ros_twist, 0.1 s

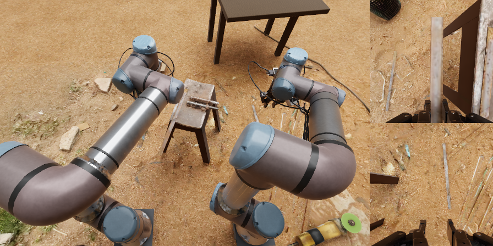R 508 -393 -10, 2 -3 -100, -6 -100 3, 33. L 501 154 66, 4 1 -100, -26 -97 -2, 19. Camera -83 31 806, 52 -1 -85, -3 -100 -1

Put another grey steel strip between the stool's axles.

right_twist: {linear: {x: 0.052, y: -0.133, z: -0.242}, angular: {x: -0.02, y: 0.01, z: 0.16}}
right_gripper: {position: 0.034}
left_twist: {linear: {x: -0.013, y: -0.069, z: -0.019}, angular: {x: -0.02, y: -0.01, z: -0.09}}
left_gripper: {position: 0.000}
